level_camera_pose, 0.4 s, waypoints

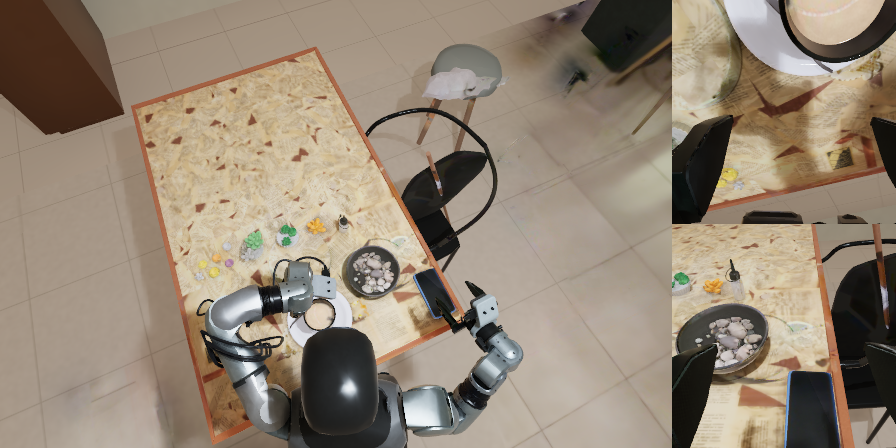R 279 883 235, -45 29 85, 89 7 45, 82. L -101 925 233, -12 99 -4, 1 -4 -100, 81. Camera 1082, 0 90 43, 100 0 0
R570721309455529585589507545082 L475731308488599496501496400081

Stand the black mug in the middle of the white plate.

L472731307488599494503495400082
